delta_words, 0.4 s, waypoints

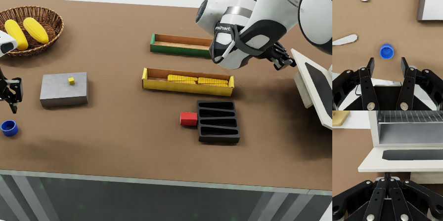R 411 630 766, 88 48 2, 1 1 -100, 0. L -389 639 552, 0 100 0, 99 0 14, 57. Camera 721, 3 75 66, 100 -4 0

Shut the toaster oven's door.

R right 82 up 67 near 6 tipnear 1 tipright 1 L open 1
